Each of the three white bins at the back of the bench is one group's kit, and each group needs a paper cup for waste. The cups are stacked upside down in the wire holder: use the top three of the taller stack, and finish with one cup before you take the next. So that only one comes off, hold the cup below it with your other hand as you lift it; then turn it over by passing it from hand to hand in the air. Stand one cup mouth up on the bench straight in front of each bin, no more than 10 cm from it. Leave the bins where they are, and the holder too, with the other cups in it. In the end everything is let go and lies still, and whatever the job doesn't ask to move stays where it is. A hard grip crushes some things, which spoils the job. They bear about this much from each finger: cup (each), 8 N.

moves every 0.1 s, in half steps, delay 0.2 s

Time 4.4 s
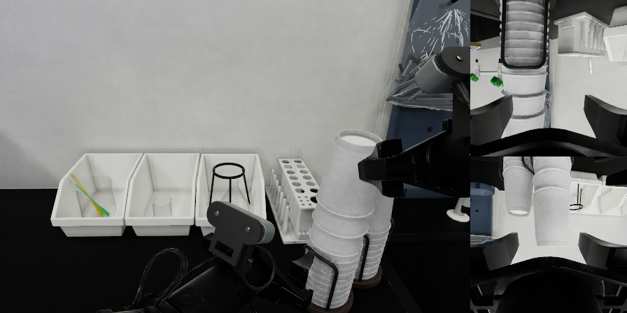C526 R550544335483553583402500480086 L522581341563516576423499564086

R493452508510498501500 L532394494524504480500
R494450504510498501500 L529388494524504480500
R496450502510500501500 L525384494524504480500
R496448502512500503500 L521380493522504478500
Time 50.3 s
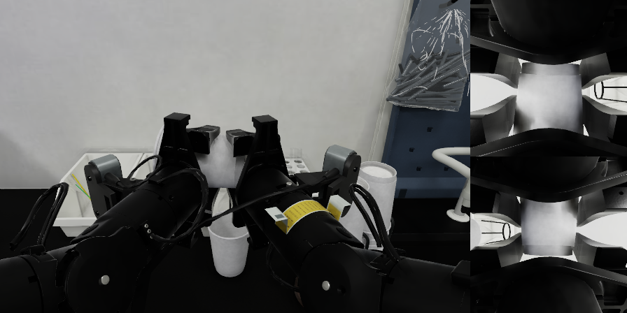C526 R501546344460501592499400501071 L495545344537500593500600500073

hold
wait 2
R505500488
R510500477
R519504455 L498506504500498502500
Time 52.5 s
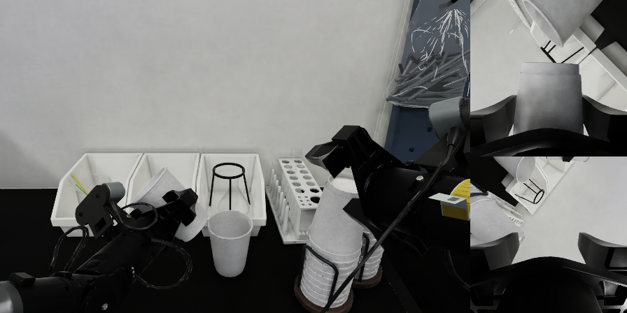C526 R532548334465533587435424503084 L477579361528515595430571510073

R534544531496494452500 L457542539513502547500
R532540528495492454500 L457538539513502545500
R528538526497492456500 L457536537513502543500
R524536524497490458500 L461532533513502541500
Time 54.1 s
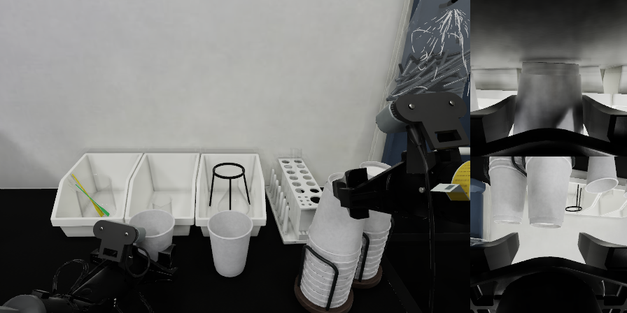C526 R546554342481547586403504476084 L463609372525526593404498526073

R499526508490504505500 L494502506504496494500
R499526508489504507500 L494500506502496494500
R500522506492502505500 L494500504502496496500
R500512504496502506500 L492500503500496496500
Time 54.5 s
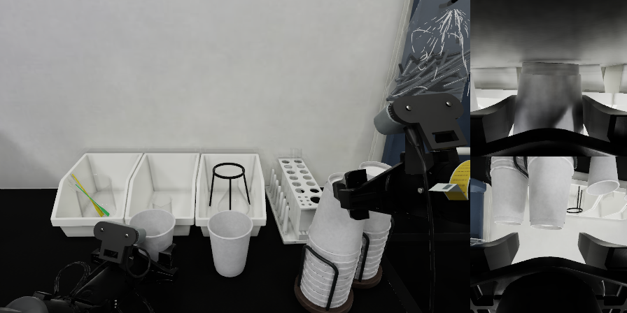C526 R547555342481548586403504477084 L463609372525523594404497527073

R500504502 L492500503500496496500
L492500503500496496500
L492500503500494496500
L494500504500496496500
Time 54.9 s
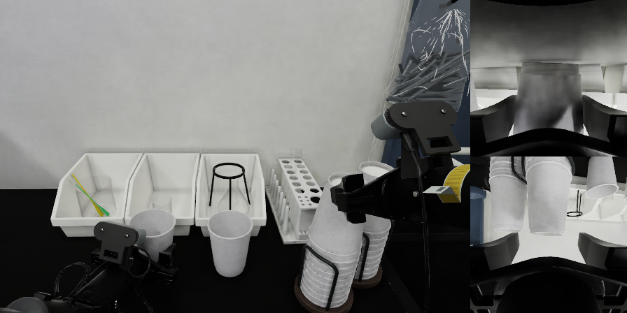C526 R546557343481550584403501477084 L463609372525523594404497527073

L494500502
L496500502
hold
L498500500500498498513
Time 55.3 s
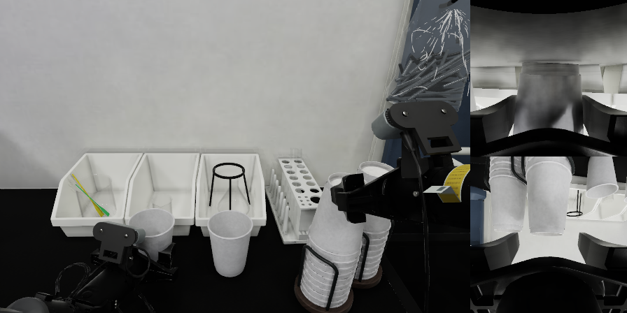C526 R547557343481550584403501478084 L463609373525522594403498526073

L498500500500498500513
L500496500500500500507
L502488500
L502488500
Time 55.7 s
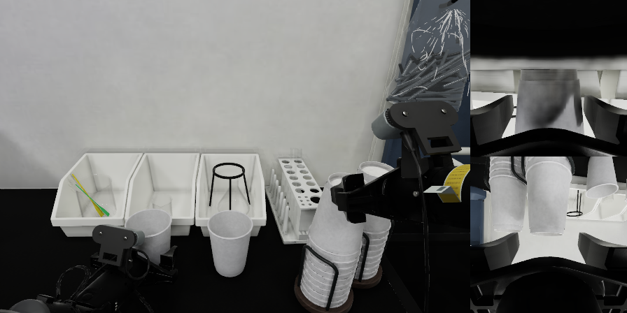C526 R547557343481550584403501478084 L462611373524524594403499524085

L502490500
L502488496
L500488494
L494488471
L490486451
L489480431
L489474425
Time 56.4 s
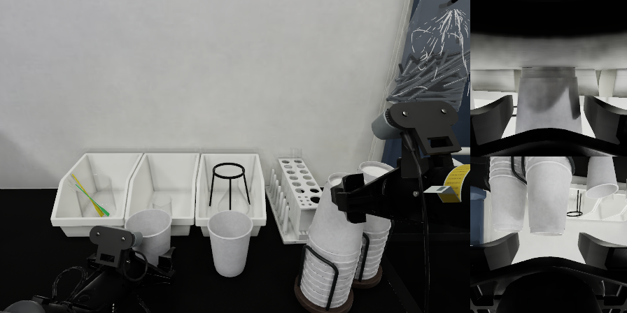C526 R547557343481550584403501478084 L461611370523525594403499524085

L502468422508506499500
L516468423508510499500
L545470435510518497500
L570472445510524495500
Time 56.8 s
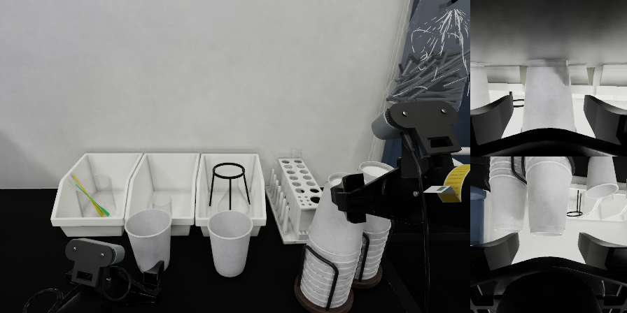C526 R547557343481550584403501478084 L458607358524524594403499525085

L587476462511526493500
L594480473511528493500
L596484479511528493500
L597484483511526493500
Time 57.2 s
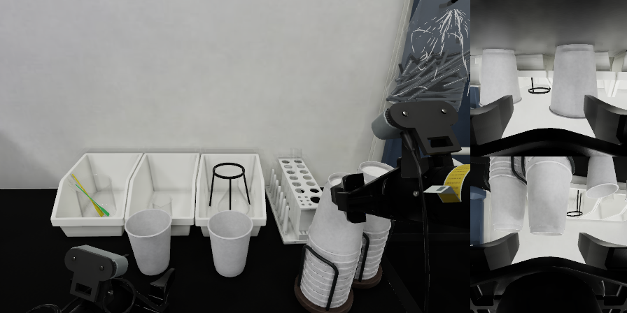C526 R547557343481550584403501478084 L468602350535519592406499535085

L597486487509526493500
L597492489506526494500
L597496489506526494500
L597498489506526494500
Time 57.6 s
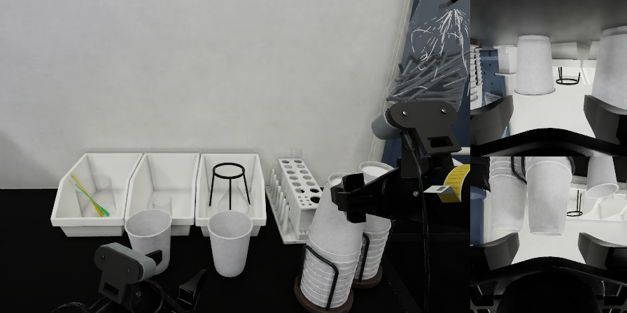C526 R547557343481550584403501478084 L482598347548513587412500548085

L597500487504524494500
L597498489504524494500
L597498489504522494500
L597500489504522494500
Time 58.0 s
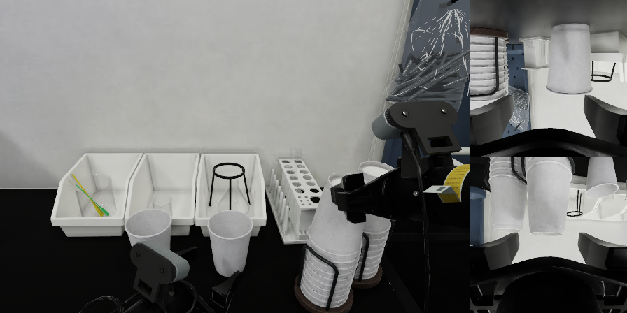C526 R547557343481550584403501478084 L497595346560508580420499560085

L589506490502520496500
L583508490500518496500
L571508491500514498500
L561506492500512498500
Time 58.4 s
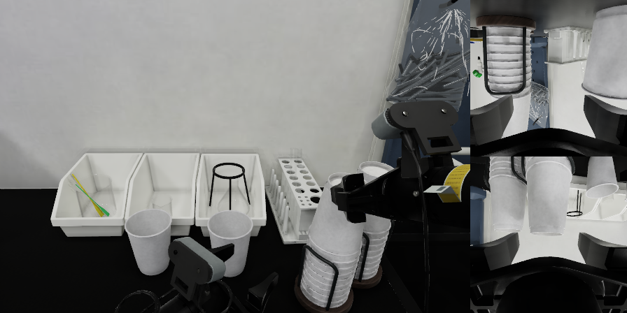C526 R547557343481550584403501478084 L512594345569503573427499569085

L551506494500510498500
L545504493500510498500
L536504495498508498500
L532504494498506498500
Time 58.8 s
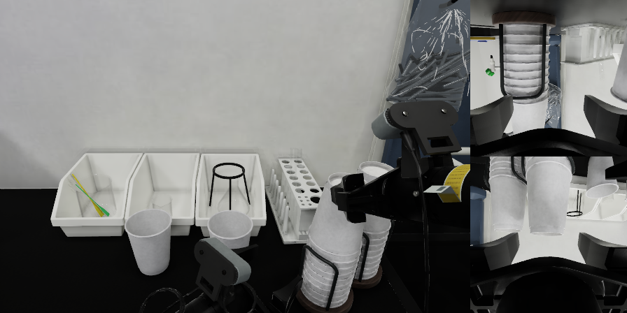C526 R547557343481550584403501478084 L521594344574501568432498574085

L529504494
L527504494498504498500
L524504496
L522504498498504498500
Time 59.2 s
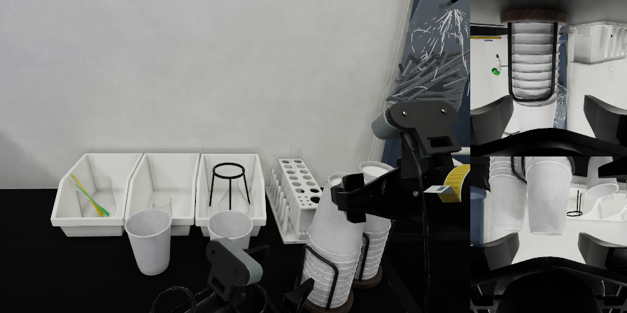C526 R547557343481550584403501478084 L525594343576501565435498576085

L522504496
L523502494500504498500
L520502495
L514502497
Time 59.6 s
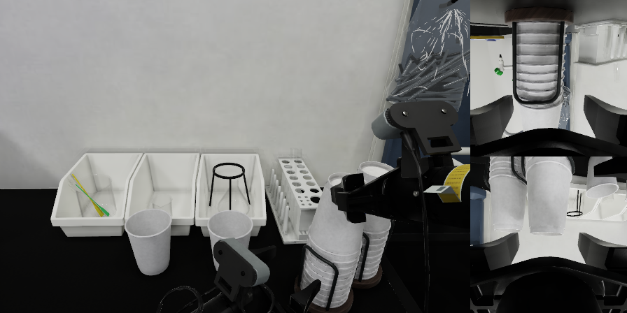C526 R547557343481550584403501478084 L528594343577501564436498577085

L510502499
L508502499
L508502499
L508502499
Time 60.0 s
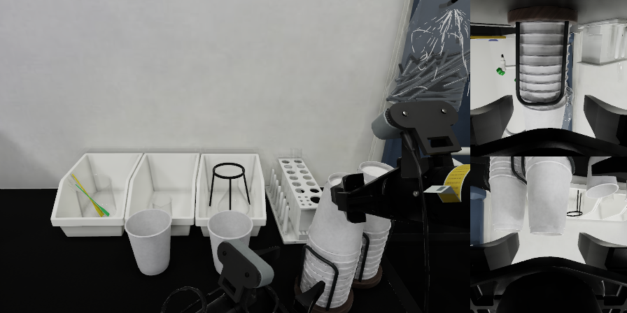C526 R547557343481550584403501478084 L529594342577500563437497577085

L506502498
hold
hold
hold
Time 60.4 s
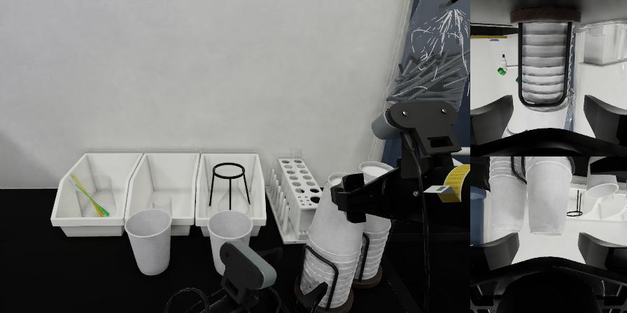C526 R547557343481550584403501478084 L530594342578500563437498578085

hold
R497506510500500500495 L507498509
R494512522500500500495 L517498515
R492518531 L527498520
R491520537 L530500522498502500500
R492518533 L526500522
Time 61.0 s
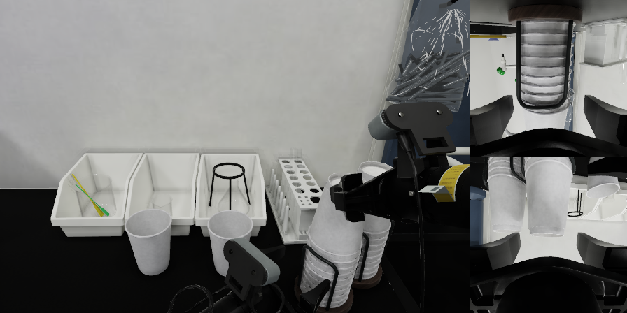C526 R546558345481550584403501478080 L532594344578500563437498578085

R494514530 L523498520
R494508526 L519498513
R494504522 L519496511
R497502518 L515494511
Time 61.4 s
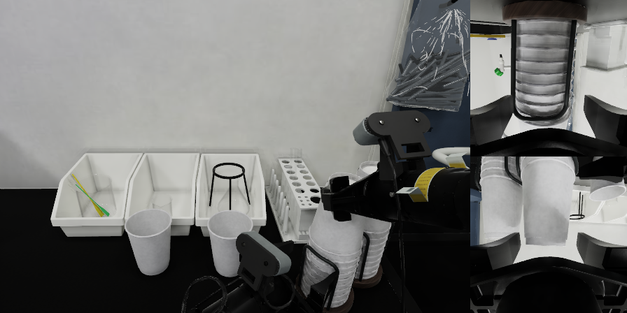C526 R545562350481551584403501478080 L536595348578500563437500578085

R497502514 L515498511
R495504512 L513502511
R495502510 L511496511
R493502512 L511496509
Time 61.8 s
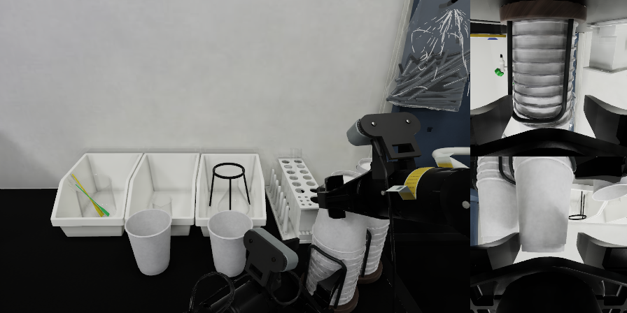C526 R545564353481551584403501478080 L538595349578500562438500578085

R491506511 L512494507
R493504508 L508490503
R494500502 L506488498
R494498498 L504488498
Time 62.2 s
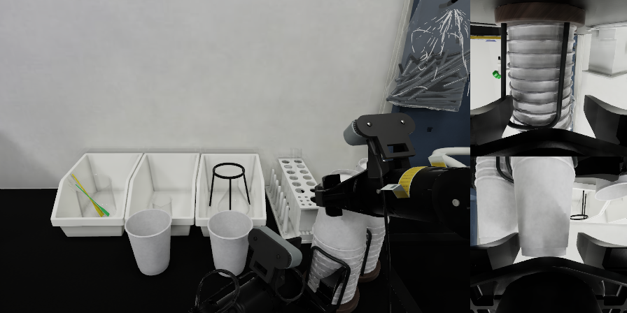C526 R544565356482550584402502478080 L540596351578501563437500578085

R494498496 L504488496
R494498496 L504488496
R494498496 L502488496
R494496498 L502488496
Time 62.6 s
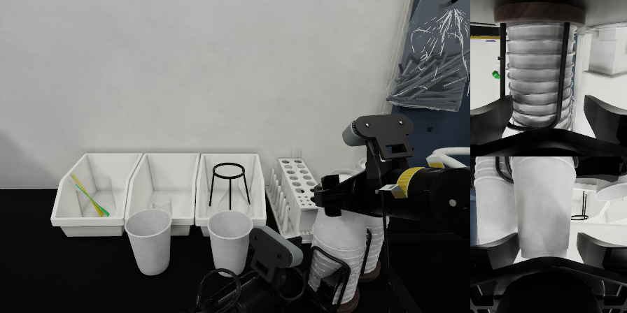C526 R544565356482550584402502478080 L540596351578501563437500578085

R494498498 L502490496
R496498498 L502490496
L502490496
L502492498
L502492498
L502492498
L502494498
L502494498
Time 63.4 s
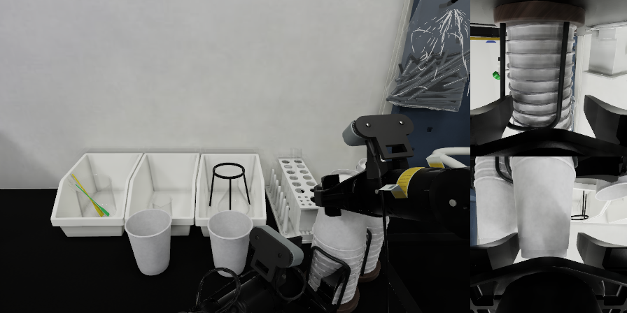C526 R544565356482550584402501478080 L540596351578502563437499578085

L502494498
L502494498
L502494498
L502494498
L502496498
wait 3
R504500500 L496500496
R508500501 L493500491
R512500503500502498500 L489502489500498498500
R516500503 L487502487
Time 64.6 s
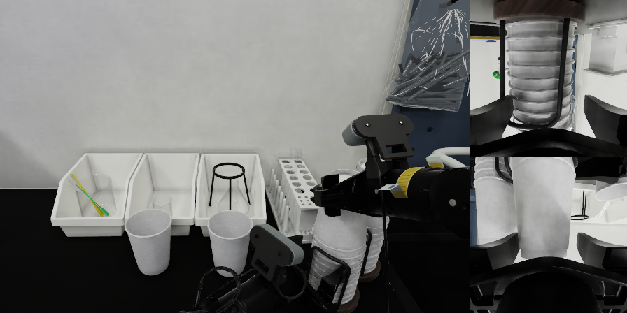C526 R544565356482550584402501478080 L540595351578502563437499578085

R518500505500506500500 L491504487500494498500
R518498505 L495504488500490498500
R518498505 L497506490500484500500
R516498505 L494506494498482500500
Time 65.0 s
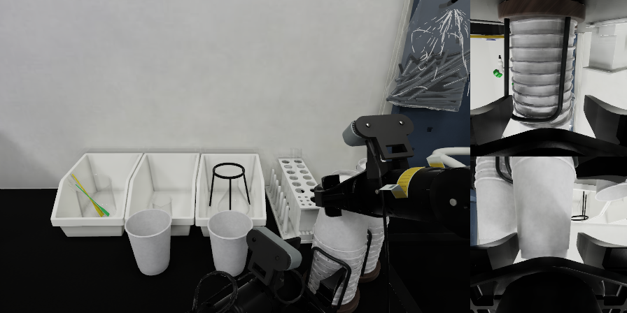C526 R545565356482551584402501478080 L539594349577501564436499577085

R516496505 L490510499498480500500
R516498505 L486514503496480502500
R516498505 L483518507498484502500
R514496507 L481518511498490504500
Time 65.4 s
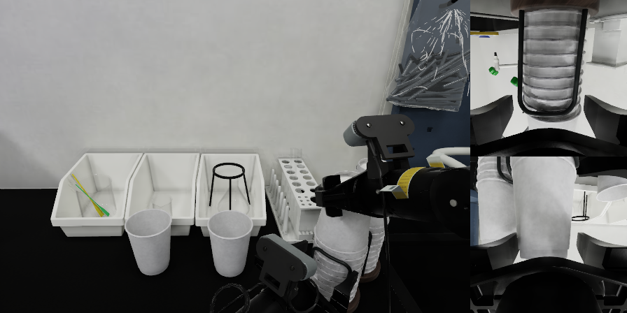C526 R545565356482551584402501479080 L541592345572499569431499572085

R512496505 L481518513498494504500
R508496505 L483518513498496504500
R504500502 L483520511
L483520511
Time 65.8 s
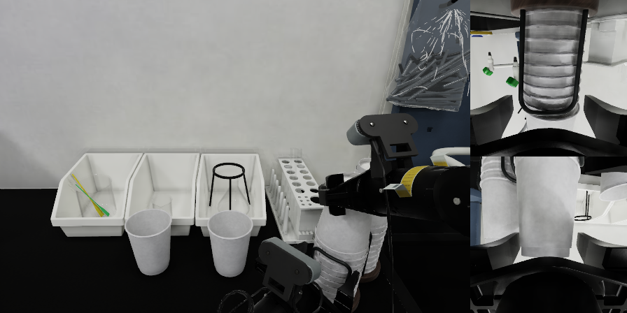C526 R547565356483551584402502480080 L541592345570499572428500570085

L485516511
L489512509
L491508507
L494508504
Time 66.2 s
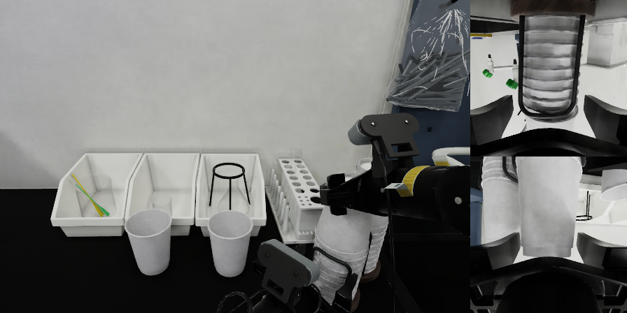C526 R547565356484551585402502480080 L541594345569500572428499569085

L498508502
L500506500
hold
hold
